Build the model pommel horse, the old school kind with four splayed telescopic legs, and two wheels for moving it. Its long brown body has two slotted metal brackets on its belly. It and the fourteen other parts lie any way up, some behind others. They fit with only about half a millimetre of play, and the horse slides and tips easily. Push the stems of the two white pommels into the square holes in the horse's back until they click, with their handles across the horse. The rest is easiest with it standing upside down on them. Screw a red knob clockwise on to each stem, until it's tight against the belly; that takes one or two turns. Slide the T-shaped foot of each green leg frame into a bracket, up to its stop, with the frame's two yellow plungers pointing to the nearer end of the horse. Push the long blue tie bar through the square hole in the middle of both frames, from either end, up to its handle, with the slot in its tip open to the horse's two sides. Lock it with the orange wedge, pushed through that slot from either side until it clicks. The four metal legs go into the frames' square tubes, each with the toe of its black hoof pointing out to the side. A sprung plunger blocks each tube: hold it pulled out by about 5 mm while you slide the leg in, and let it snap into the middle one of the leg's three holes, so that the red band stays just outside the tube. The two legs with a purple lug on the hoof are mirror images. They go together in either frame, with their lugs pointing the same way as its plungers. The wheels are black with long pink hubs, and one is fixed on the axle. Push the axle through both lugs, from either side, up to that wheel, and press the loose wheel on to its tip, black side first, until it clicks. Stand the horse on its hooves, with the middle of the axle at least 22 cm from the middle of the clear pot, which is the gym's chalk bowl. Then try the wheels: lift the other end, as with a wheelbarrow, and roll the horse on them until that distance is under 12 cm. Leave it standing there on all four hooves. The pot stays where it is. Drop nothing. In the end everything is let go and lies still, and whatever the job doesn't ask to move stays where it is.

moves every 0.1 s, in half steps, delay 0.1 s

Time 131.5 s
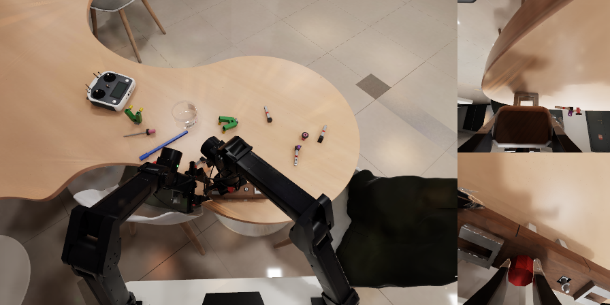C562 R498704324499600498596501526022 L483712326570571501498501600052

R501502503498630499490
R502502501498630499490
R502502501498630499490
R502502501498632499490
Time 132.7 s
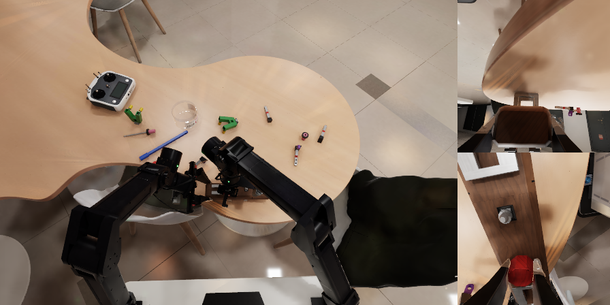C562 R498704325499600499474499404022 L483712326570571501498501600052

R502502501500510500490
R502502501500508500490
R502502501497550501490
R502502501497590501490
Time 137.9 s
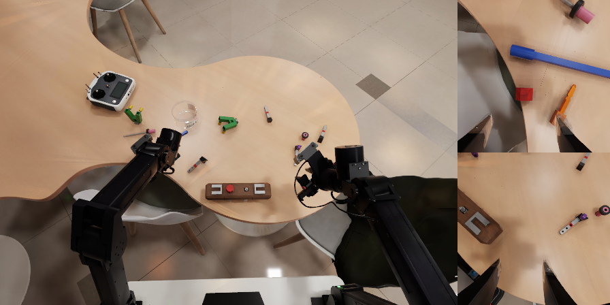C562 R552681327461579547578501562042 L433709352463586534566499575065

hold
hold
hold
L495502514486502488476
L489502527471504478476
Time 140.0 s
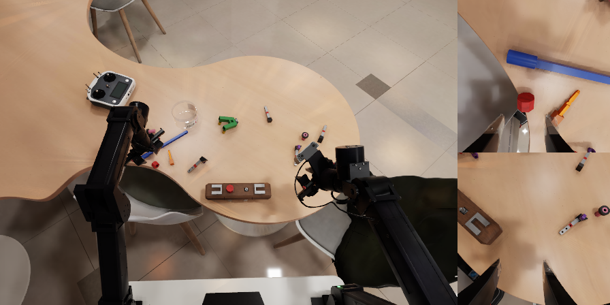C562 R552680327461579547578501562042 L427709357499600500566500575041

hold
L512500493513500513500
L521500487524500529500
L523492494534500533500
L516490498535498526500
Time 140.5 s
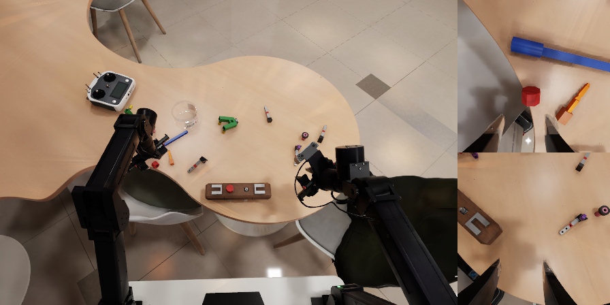C562 R552680327461579547578501562042 L432710352487599509568502573041

L498494503523494516500
L493492510513496509500
L492494512507496505500
L494494505
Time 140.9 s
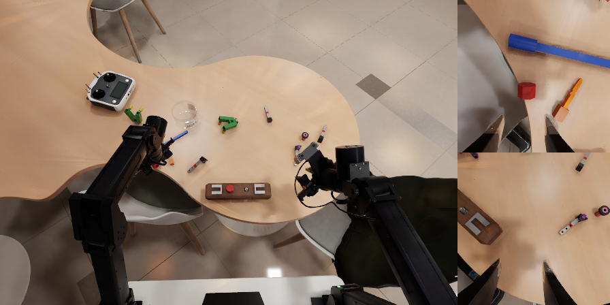C562 R552680327461579547578501562042 L432710352481597516567501574041

L495494507
L495494507
L497494505
L498498503
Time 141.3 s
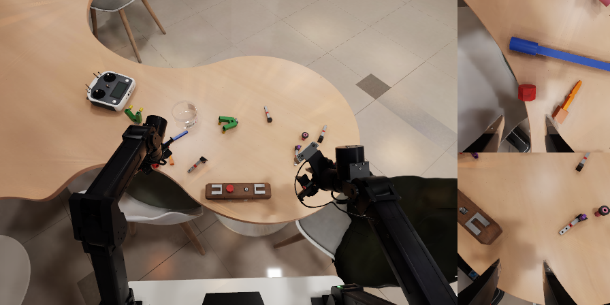C562 R552680327461579547578501562042 L432709352480596517567501575041

hold
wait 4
L495516504
L493534507
L490546508
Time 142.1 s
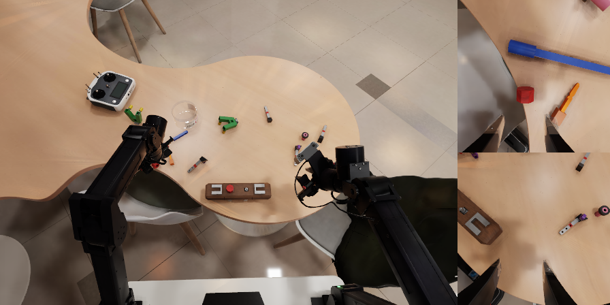C562 R552680327461579547578501562042 L431710354480596519566499575041

L491550506
L492542504
L495536504
L494530501
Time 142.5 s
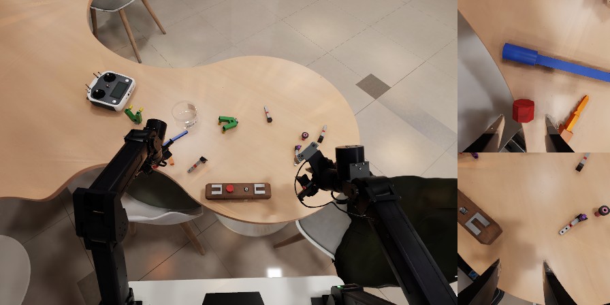C562 R552680327461579548578501562042 L430717355479596519566499575041

L496528499
L497520498
L499514497
L499510497
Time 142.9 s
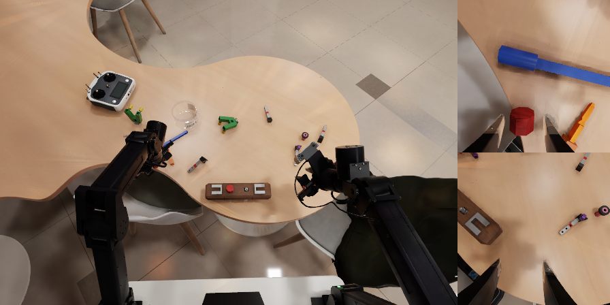C562 R552680327461579548578501562042 L429719356479596519566499575041

L501510496
L501510496
L501510496
L499508497
L499506497
hold
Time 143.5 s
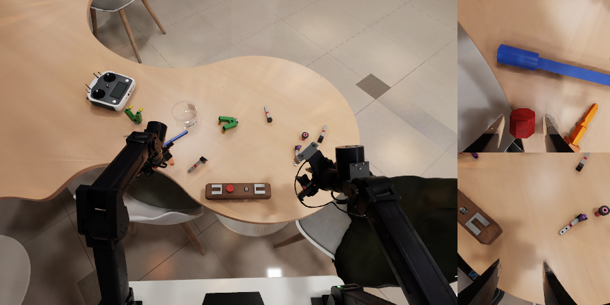C562 R552680327461579548578501562042 L429720355479596518566500575041

hold
L500500500498500499471
L500500500498500499471
L500500500500500500483
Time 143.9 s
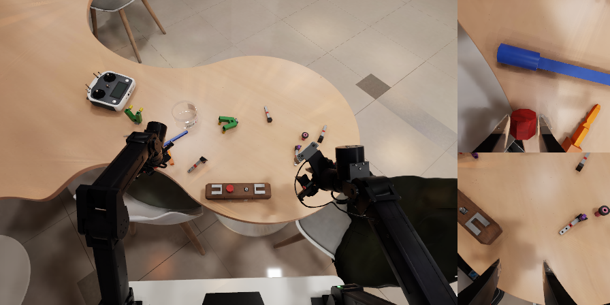C562 R552680327461579548578501562042 L429720355480596518566500575023

L501500498500500500490
L501500498500500500490
L501500498500500500490
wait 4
L500460486
L499422473
R485496504506480492500 L538426483505528486490
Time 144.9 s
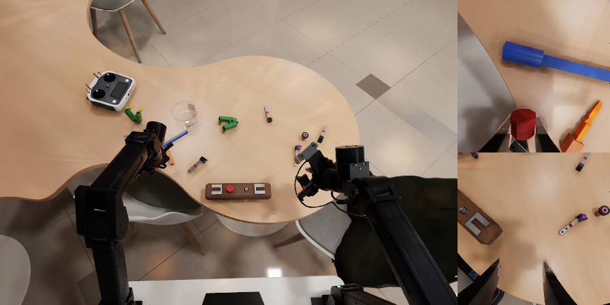C562 R552680327461579548578501562042 L429715352480597516566501575023

R471494507511460483500 L580456499511554473490
R454490507517438475500 L613488509515574464490
R446490504519424472500 L618492515520582463490
R442490504522418471500 L617484517528584466490
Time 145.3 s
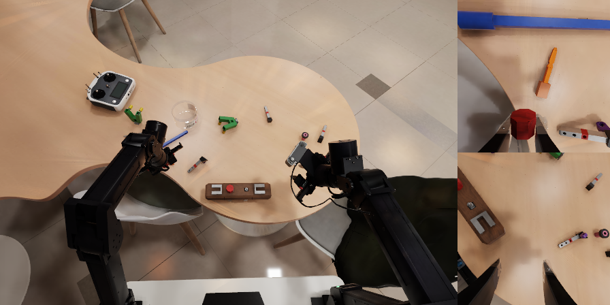C562 R547679329458580543559488580042 L444711351503597524585485550023

R441492501524416472500 L615478513534584468490
R441494498525416474500 L613472504539582468490
R439494497527414475500 L609464499543582469490
R438496494527414478500 L605456492547580469490
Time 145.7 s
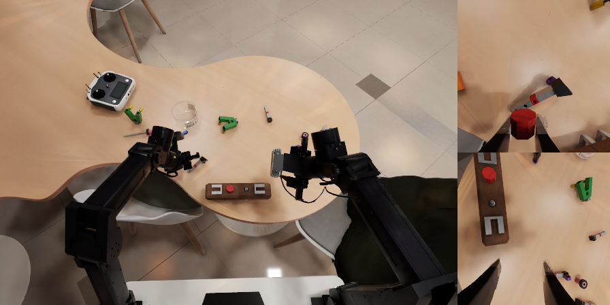C562 R534676331452582531503466594042 L466708350540586530591460493023

R438496492528414480500 L602452485552578470490
R439498487528414483500 L596446476555576469490
R439498487528414483500 L592442471557576469490
R438498484529414486500 L584438463560574468490
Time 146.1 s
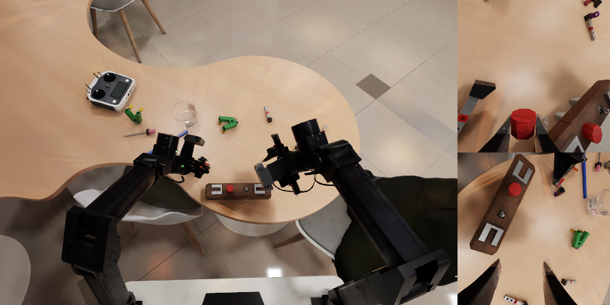C562 R523675330448583519452453574042 L483702344568568527568455442023

R439500480530412489500 L579436455563572468490
R443502478529416493500 L570436446566568467490
R445502477528422495500 L564434442567566466490
R456502480522436496500 L549440446559556470490
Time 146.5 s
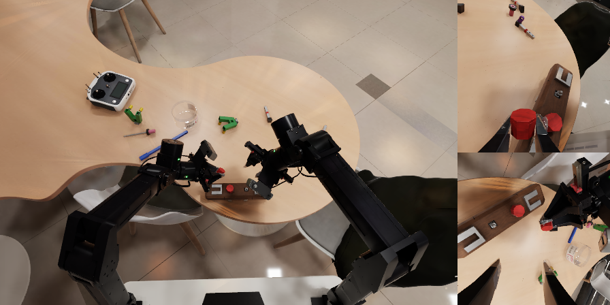C562 R512675328445583508422446531042 L496694333588546514529473408023

R462502481519446496500 L539446454552546473490
R474504485514458497500 L528458463540534477490
R479502485511466498500 L520464470532528481490
R488502489504480498500 L511472483521518487490
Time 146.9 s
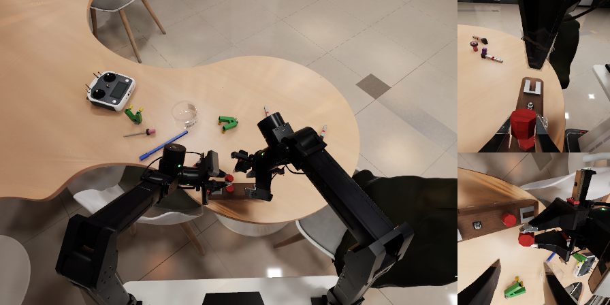C562 R506675326445584502416445503042 L501688326595532503506494400023

R494502491500490500500 L506478492513510492490
R500504493 L504484498506504495490
R502504494 L504484498506504495490
R501502496 L504486498505504496490
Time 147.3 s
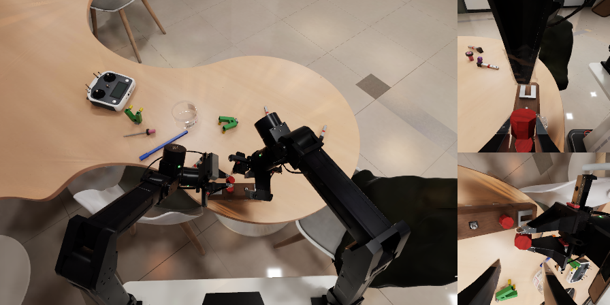C562 R505675326445584500416445499042 L501687325595531502503497400023

L504486498503504495490
L503488499
L502490501
L502494501
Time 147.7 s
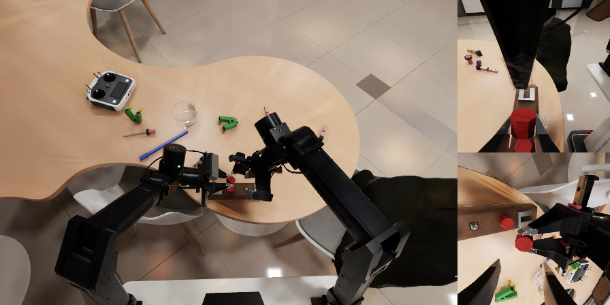C562 R505675325445584500416445499042 L501686325596529501501499400023

hold
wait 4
R488516499
R477532499499498497500
R474536502
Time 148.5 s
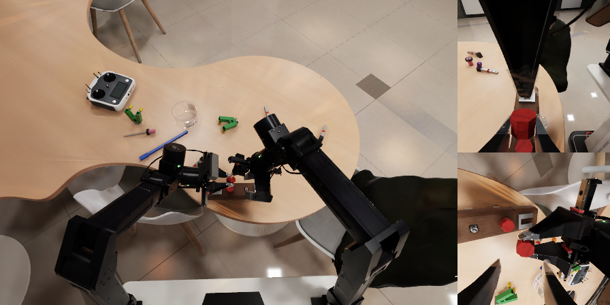C562 R503678324445584498416445498042 L501685325596529501501499400023

R479534505
R487526508
R490518508
R494510508
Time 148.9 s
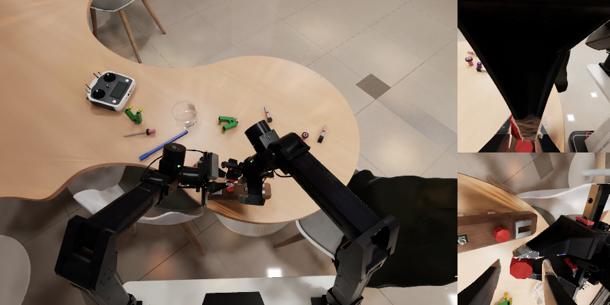C562 R500683324446584497416446498042 L501685325596529501501499400023

R499506509
R502504508
R503504507
R503504507
R503504507
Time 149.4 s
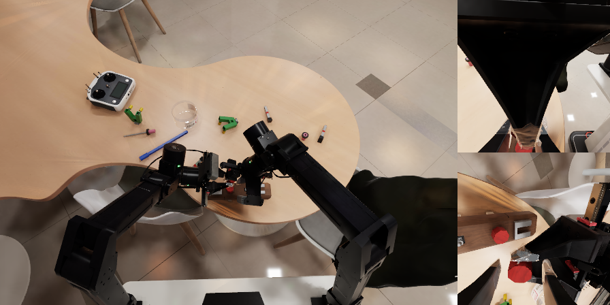C562 R499683324446584498416446498042 L501685325596529501501499400023

R501502506
hold
hold
hold
